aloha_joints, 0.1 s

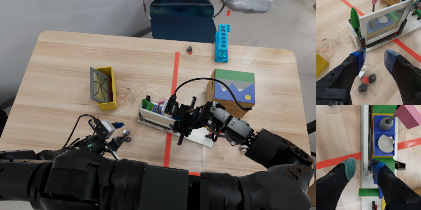R joints 36 36 -68 97 42 19 -51, 243 3 122, 12 50 -86, 98 -22 1, 21. L joints 2 -74 67 101 -43 6 -32, 195 161 138, 67 -60 -43, -67 -74 -2, 27. Camera -6 22 863, 38 5 -92, 13 -99 0
[0.032, -1.299, 1.164, 1.759, -0.755, 0.099, -0.564, 0.30, 0.634, 0.621, -1.186, 1.694, 0.727, 0.337, -0.889, 0.22]

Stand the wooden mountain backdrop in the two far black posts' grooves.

[0.032, -1.299, 1.164, 1.759, -0.755, 0.099, -0.564, 0.30, 0.638, 0.624, -1.182, 1.698, 0.725, 0.335, -0.891, 0.24]
